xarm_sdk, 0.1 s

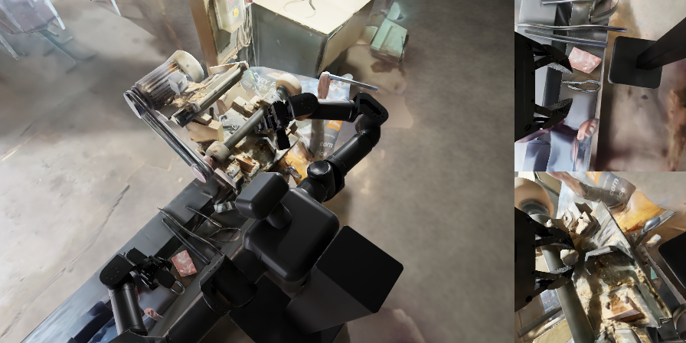R 365 -362 346, 42 -17 -89, 50 86 7, 39. L 305 361 118, -8 -2 -100, -14 99 -1, 61. Camera -164 311 1467, 32 -38 -87, -76 -65 0
right.set_servo_cartesian([365.2, -361.7, 345.5, 175.4, 26.2, 148.0])
right.set_gripper_position(352)
left.set_servo_cartesian([305.1, 360.7, 117.5, -179.5, -4.9, -172.0])
left.set_gripper_position(551)

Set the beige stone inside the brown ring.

right.set_servo_cartesian([365.1, -342.0, 351.2, 173.4, 25.4, 148.2])
right.set_gripper_position(0)
left.set_servo_cartesian([305.1, 360.9, 117.4, -179.5, -5.0, -172.0])
left.set_gripper_position(556)
